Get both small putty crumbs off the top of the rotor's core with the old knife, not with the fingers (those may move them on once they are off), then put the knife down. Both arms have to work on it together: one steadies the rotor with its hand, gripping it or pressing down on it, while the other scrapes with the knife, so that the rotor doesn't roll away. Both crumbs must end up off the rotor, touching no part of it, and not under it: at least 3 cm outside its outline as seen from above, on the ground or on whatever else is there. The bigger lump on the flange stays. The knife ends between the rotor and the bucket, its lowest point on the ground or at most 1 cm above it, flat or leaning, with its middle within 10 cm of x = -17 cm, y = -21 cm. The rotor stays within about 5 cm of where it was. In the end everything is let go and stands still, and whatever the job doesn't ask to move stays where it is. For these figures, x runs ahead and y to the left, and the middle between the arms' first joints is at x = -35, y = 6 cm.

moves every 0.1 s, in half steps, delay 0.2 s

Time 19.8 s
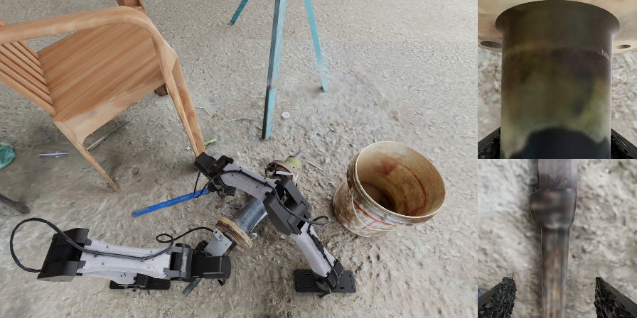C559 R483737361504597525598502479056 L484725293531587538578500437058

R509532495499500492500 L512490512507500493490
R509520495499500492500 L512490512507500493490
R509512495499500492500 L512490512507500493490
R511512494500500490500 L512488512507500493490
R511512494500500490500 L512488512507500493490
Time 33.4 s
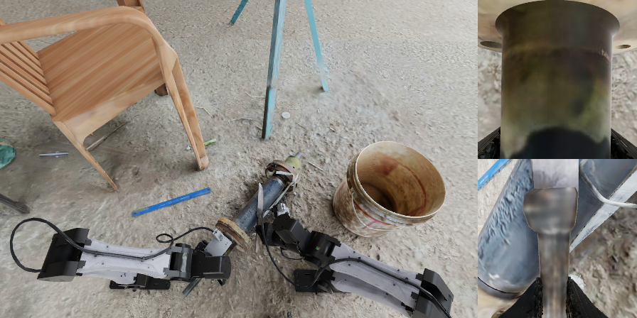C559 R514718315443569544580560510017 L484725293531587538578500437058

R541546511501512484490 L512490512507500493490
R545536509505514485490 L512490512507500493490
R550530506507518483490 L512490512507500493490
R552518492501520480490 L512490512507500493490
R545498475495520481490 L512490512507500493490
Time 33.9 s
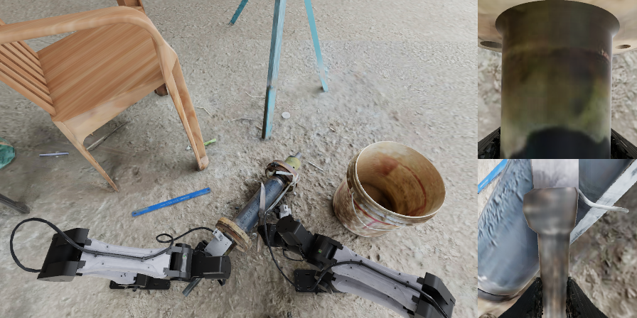C559 R516720315443567548579560511017 L484725293531587538578500437058

R535482461489522480490 L512490512507500493490
R527466456485526479490 L512490512507500493490
R529474460487530482490 L512490514507500493490
R536496463489534482490 L512490512507500493490
R545526475491532478490 L512490512507500493490
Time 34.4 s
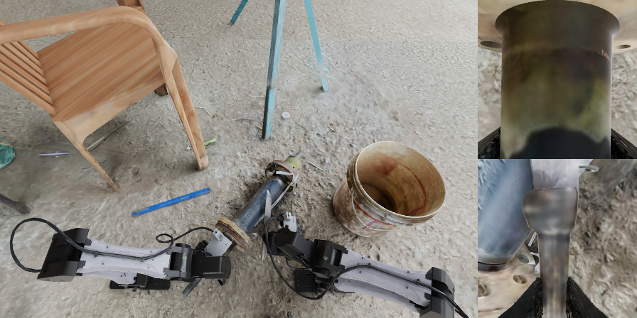C559 R519718307450573547584554506017 L484725293531587538578500437058

R545528487493530481490 L512488512507500493490
R536512504500526486490 L512490512507500493490
R529504509504520490490 L512490512507500493490
R525502510506514491490 L512490512507500493490
R523500510506510491490 L512490514507500493490
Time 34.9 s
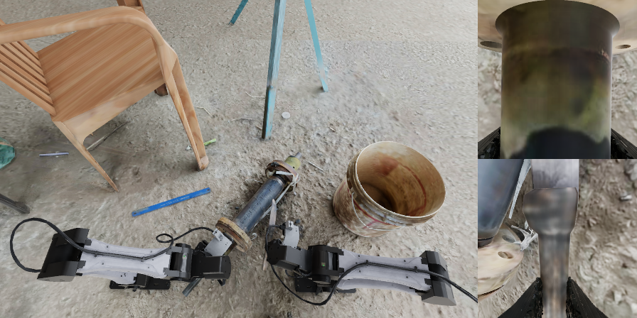C559 R522721301459579546587549493017 L484725293531587538578500437058

R523500510506508489490 L512490512507500493490
R521502509506508489490 L512490512507500493490
R521502509506508489490 L512490512507500493490
R521500509506506489490 L512490512507500493490
R521500509506506489490 L512490512507500493490
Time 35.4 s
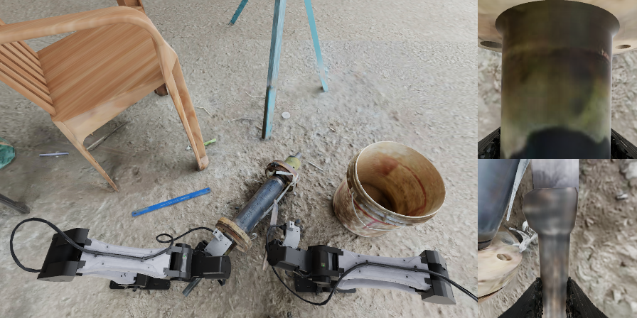C559 R522721301460579546586550491017 L484725293531587538578500437058

R521500509506506489490 L512490512507500493490
R521500509506506489490 L512490512507500493490
R521500509506506489490 L512490512507500493490
R521500509506506489490 L512490514507500493490
R521500509506506489490 L512490512507500493490
R521500509506506489490 L512490512507500493490
R517500507506506491490 L512490512507500493490
R511498506503504492490 L512490512507500493490
R504494503 L512490512507500493490
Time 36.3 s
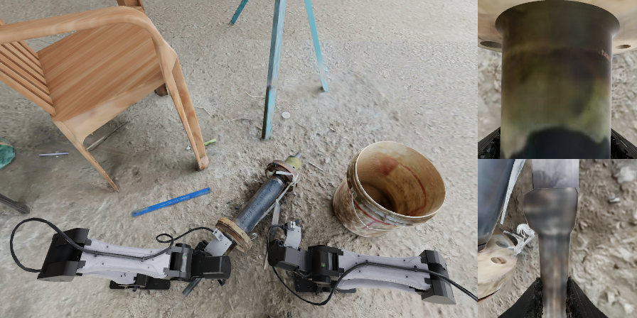C559 R524722302462579548587547490017 L484725293531587538578500437058

R502492502 L512490512507500493490
R497490504 L512490512507500493490
R497490504 L512488512507500493490
R495490503 L512488512507500493490
R495490503 L512490512507500493490
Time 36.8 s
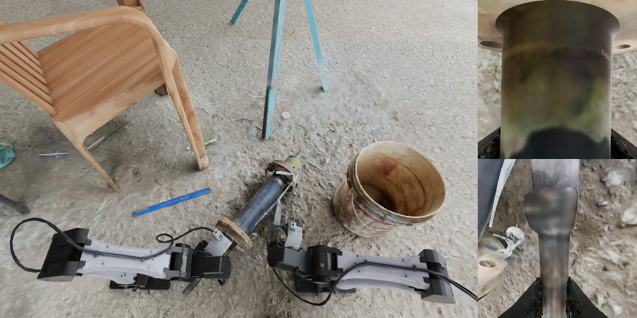C559 R525723302465580548589545490017 L484725293531587538578500437058

R495490503 L512488512507500493490
R495490503 L512488512507500493490
R495490503 L512490512507500493490
R497492504 L512490514507500493490
R500494502 L512490512507500493490
L512490512507500493490
L512490512507500493490
R497490504497502506490 L512490512507500493490
R495482505492502511490 L512490512507500493490
R488454512484506526490 L512490512507500493490
R483432518474506538490 L512490512507500493490
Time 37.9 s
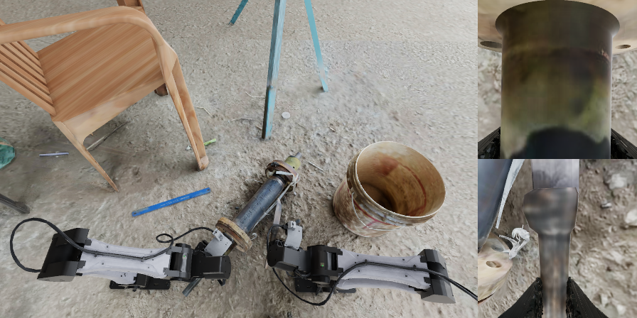C559 R525721303465580549588546489017 L484725293531587538578500437058

R481420519466508549490 L512490512507500493490
R479426515461504555490 L512490514507500493490
R465438517465502557490 L512488512507500493490
R450442520470502562490 L512490512507500493490
R429434529481500566490 L512488512507500493490
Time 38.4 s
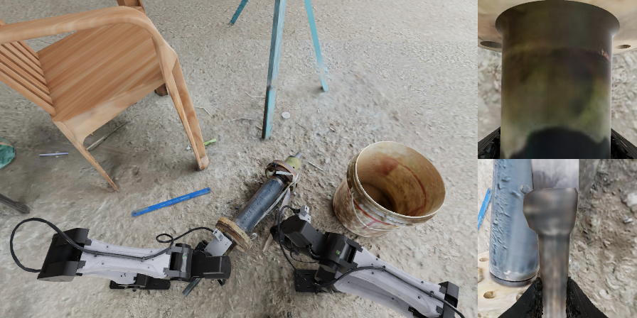C559 R526708313454576546569563465017 L484725293531587538578500437058

R412416545495502572490 L512490512507500493490
R399416563505508570490 L512490512507500493490
R391422576510512566490 L512490512507500493490
R397446575515510557490 L512490512507500493490
R408466568519508548490 L512490512507500493490
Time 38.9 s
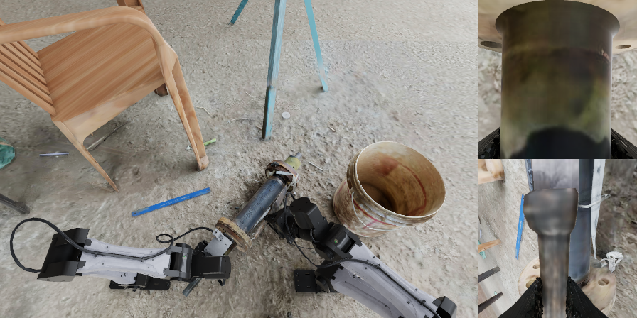C559 R520702321440566545545574450017 L484725293531587538578500437058

R427484549520504538490 L512488512507500493490
R445488538522502530490 L512490512507500493490
R460486522516500525490 L512490512507500493490
R472488512513498520490 L512490512507500493490
R479486503510496516490 L512490514507500493490
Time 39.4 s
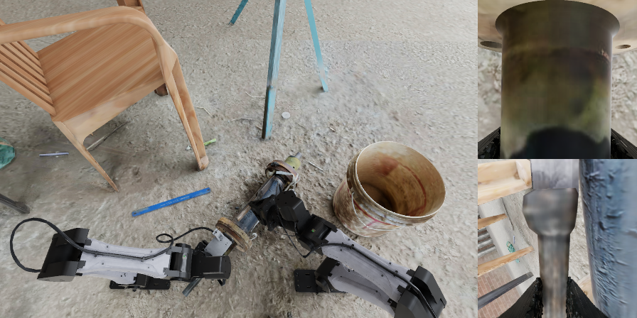C559 R508702332434554552529582451017 L484725293531587538578500437058

R482486499508494513490 L512490512507500493490
R484488497508494513490 L512490512507500493490
R484488497508494511490 L512488512507500493490
R484488497508494511490 L512490512507500493490
R484488497508494511490 L512490512507500493490
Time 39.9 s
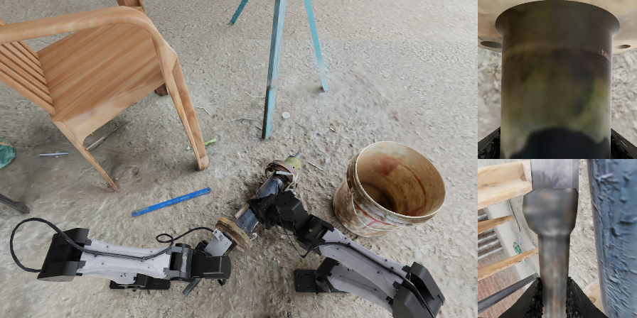C559 R507702334434552554526584452017 L484725293531587538578500437058

R485488495508492511490 L512490512507500493490
R483488495508492511490 L512490512507500493490
R485490495506492511490 L512490512507500493490
R485490495506492511490 L512490512507500493490
R485490495506492511490 L512490514507500493490
R485490495506492511490 L512490512507500493490
R485490495506492511490 L512488512507500493490
R485488495506494511490 L512488512507500493490
R484486497507494509490 L512490512507500493490
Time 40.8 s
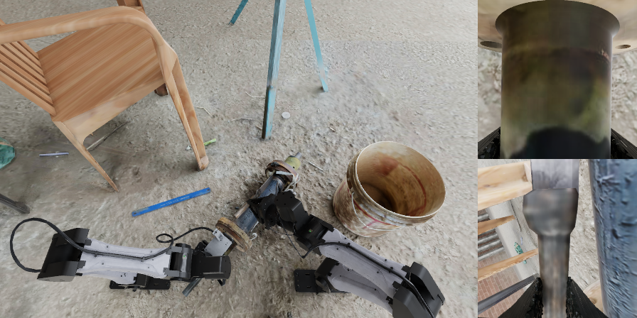C559 R507702334434551555526584452017 L484725293531587538578500437058

R486486498505494507490 L512490512507500493490
R488486498505496507490 L512490512507500493490
R490488496503496507490 L512490512507500493490
R490486496503496507490 L512490512507500493490
R490488496503496507490 L512490512507500493490
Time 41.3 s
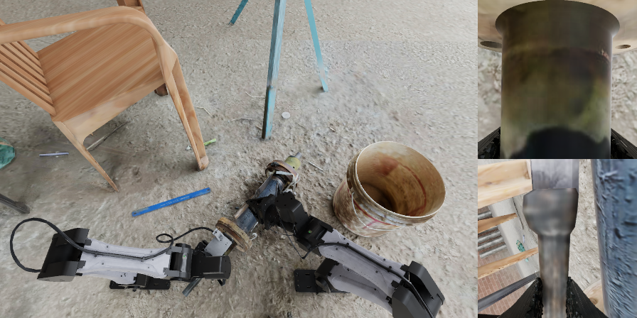C559 R507702334432549555524585454017 L484725293531587538578500437058

R490488496503496507490 L512490514507500493490
R490488496503496507490 L512490512507500493490
R492488497503496505490 L512490512507500493490
R492490497503496505490 L512490512507500493490
R492490497503496505490 L512488512507500493490
R492490499503496505490 L512490512507500493490
R494490497503496505490 L512488512507500493490
R494492497 L512490512507500493490
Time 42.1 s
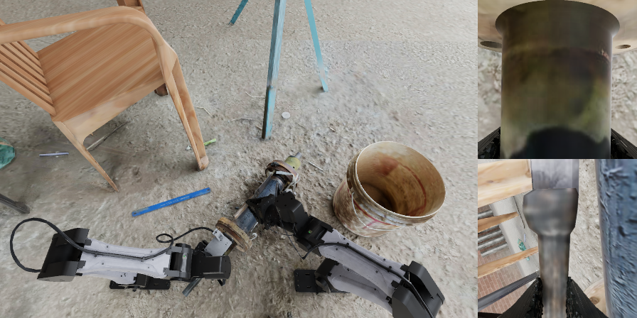C559 R506702334432549554524585454017 L484725293531587538578500437058

R494492499 L512490512507500493490
R494492499 L512488512507500493490
R494490499 L512490512507500493490
R496490499 L512490512507500493490
R496492499 L512490512507500493490
R496492499 L512490512507500493490
R496492499 L512490512507500493490
R496492499 L512488512507500493490
R488488502500500498505 L512490512507500493490
R477486506495504491500 L512490512507500493490
R449482512484508475500 L512488512507500493490
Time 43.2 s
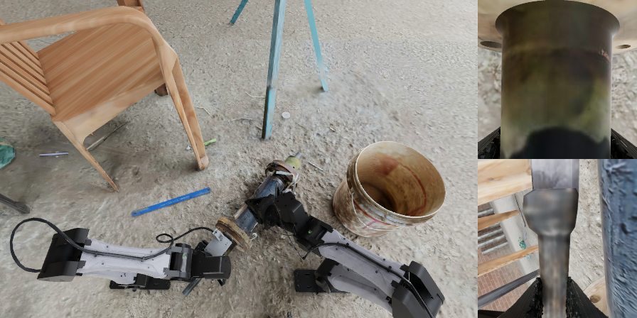C559 R506702333431548554524586454017 L484725293531587538578500437058

R430474521476514460500 L512490512507500493490
R426482519464516450500 L512490512507500493490
R442508509455516440500 L512490512507500493490
R468546499446518431500 L512488512507500493490
R485570490442518422500 L512490512507500493490
